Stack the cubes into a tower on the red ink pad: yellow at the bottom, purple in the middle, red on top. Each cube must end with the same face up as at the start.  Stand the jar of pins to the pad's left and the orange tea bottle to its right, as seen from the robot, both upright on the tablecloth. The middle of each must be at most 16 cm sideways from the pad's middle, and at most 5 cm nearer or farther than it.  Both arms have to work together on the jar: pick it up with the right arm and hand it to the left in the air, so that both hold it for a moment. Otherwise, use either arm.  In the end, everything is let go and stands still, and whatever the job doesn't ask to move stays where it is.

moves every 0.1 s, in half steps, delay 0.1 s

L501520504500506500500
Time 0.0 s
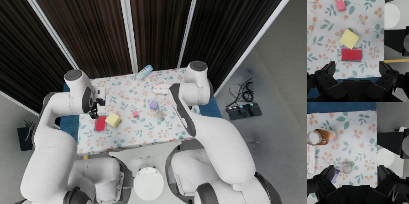C563 R543718359500600499510499400085e556633242 L419718349499600500508500400085e431632232

L505538509500512500500
L508572517500520500500
L509588522500526500500
L511608524500532498500
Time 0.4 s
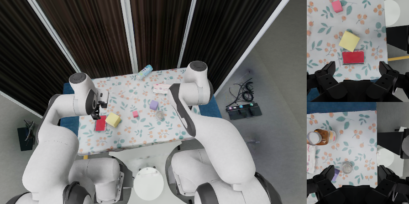C563 R543718359500600499510499400085e556633242 L420728350498600499497499400085e430630237

L510614526500536498500
L512618528502536498500
L512616530502534498500
L510600526502530498500
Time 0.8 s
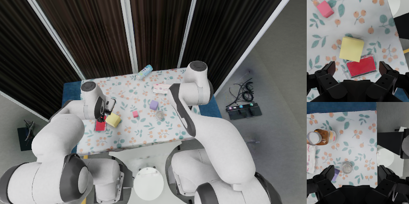C563 R543718359500600499510499400085e556633242 L423751355499600500471500404085e427625256

L507586523500526500500
L506556517500518500500
L504540513500512500500
L501516508500506498500
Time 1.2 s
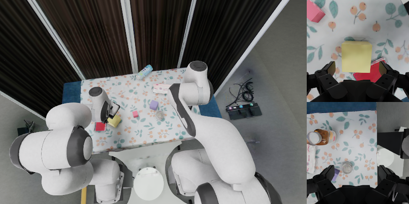C563 R543718359500600499510499400085e556633242 L424768359499600500454499411085e426625275

L499506504
hold
hold
hold
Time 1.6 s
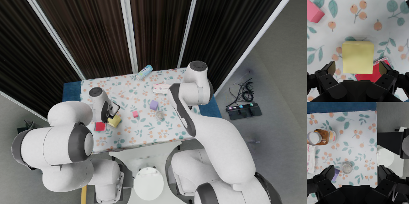C563 R543718359500600499510499400085e556633242 L424769359500600500454500411085e427625278

hold
L500518498
L500536498
L500554500
L500556500
L500546502
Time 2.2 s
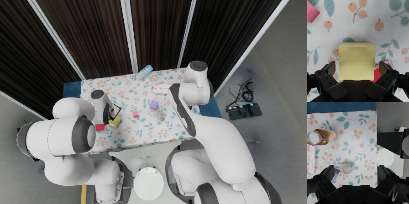C563 R543718359500600499510499400085e556633242 L424778359500600499454499411085e427627286

L500536502
L501518504502502500460
L502506502502502500460
L502498502502500500460
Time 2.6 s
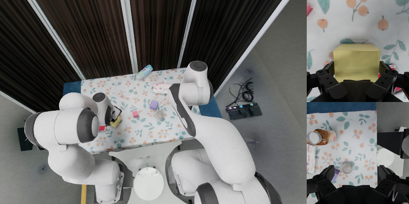C563 R543718359500600499510499400085e556633242 L424783359500600500453500412072e427629293

L500500500500500500460
L500500498500500500460
L500500498500500500460
R487522504 L496480497500500500460
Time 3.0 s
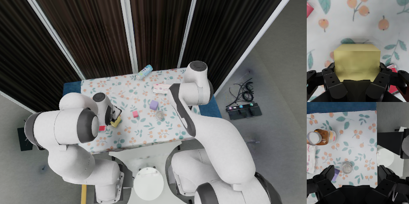C563 R543718359500600499510499400085e556632244 L424783359500600500453500412068e427628291

R475542508 L494462497
R453580517 L474446496500488500490
R442600524 L456446494500476500490
R431616526 L431470490500460502490
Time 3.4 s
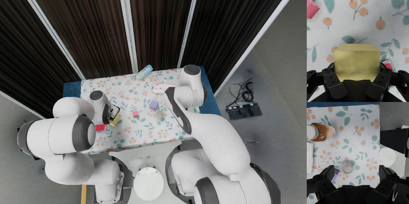C563 R537729361500600499510499400085e555630250 L421775359500600500459500409068e426627285

R427618528 L421486489500448502490
R427618530502500498500 L423504489500452502490
R429618530 L432508492500460500490
R435608527 L452508497500472500490
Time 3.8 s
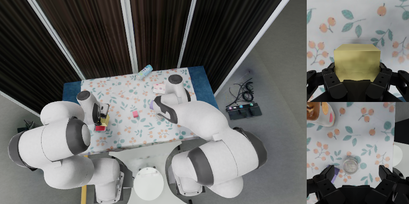C563 R522754365500600499510499400085e550625273 L406772356500600500492500400068e423626280

R442596526 L466506499500480500490
R458566522 L486500502500490500490
R470548514 L495498503
R489518508
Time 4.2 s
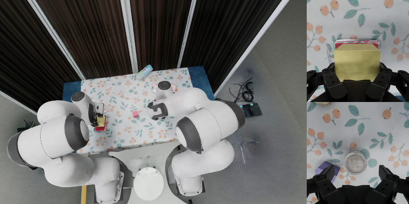C563 R512772369500600499510499400085e544627295 L400773355500600500504500400068e422626281

R495504503
hold
hold
hold
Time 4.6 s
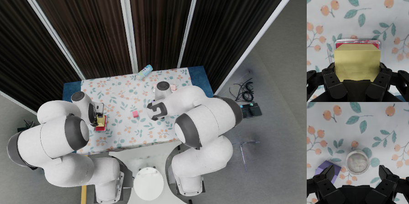C563 R511773370500600500510500400085e543628299 L400773356500600500504500400068e422626282

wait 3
R500516500 L500518500
R500532498 L500536500
R500550500 L500538502
R500556502 L502526502
R501544504 L502506502502500500517
